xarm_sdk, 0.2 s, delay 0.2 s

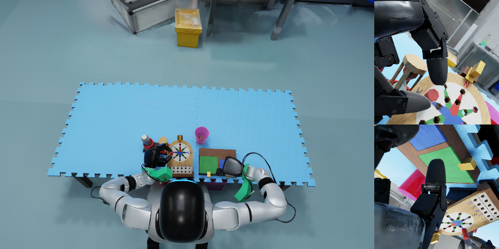R 231 -203 83, 30 1 -96, 5 100 2, 33, tips 5 65 126, 2 107 120, -42 46 51. L 314 62 114, 41 -78 -48, -76 -1 -65, 19, tips -4 -75 127, -5 -101 122, -46 -48 60. Camera -132 -2 1105, 52 -1 -85, 1 -100 2
right.set_servo_cartesian([230.5, -203.4, 82.8, 178.7, 17.2, 176.7])
right.set_gripper_position(294)
right.move_thumb(5.4, 65.3, 126.4)
right.move_index(2.1, 107.3, 119.6)
right.move_middle(-42.2, 46.0, 50.9)
left.set_servo_cartesian([313.9, 62.3, 114.5, -126.5, -36.4, -128.3])
left.set_gripper_position(172)
left.move_thumb(-4.4, -75.2, 127.0)
left.move_index(-5.2, -101.4, 122.1)
left.move_middle(-46.2, -48.0, 60.0)

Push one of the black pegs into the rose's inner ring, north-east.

right.set_servo_cartesian([234.8, -175.9, 113.5, 171.3, 20.2, 172.1])
right.set_gripper_position(351)
right.move_thumb(5.4, 65.6, 126.4)
right.move_index(2.3, 106.7, 119.4)
left.set_servo_cartesian([287.1, 96.3, 114.9, -139.7, -36.7, -117.6])
left.set_gripper_position(158)
left.move_thumb(-4.2, -75.9, 126.8)
left.move_index(-5.1, -100.9, 122.0)
